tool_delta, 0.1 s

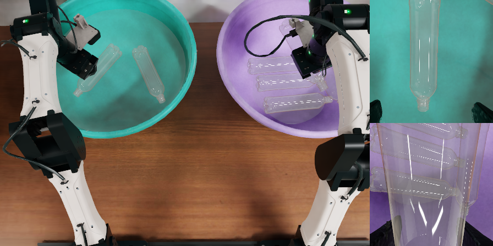R 311 687 427, 19 96 20, 92 -25 31, 49. L -303 748 484, 8 96 29, 83 10 -55, 77. Camera 900, -2 93 37, 100 2 0

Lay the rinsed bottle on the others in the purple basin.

R497510517498492500457 L496492512502497500501
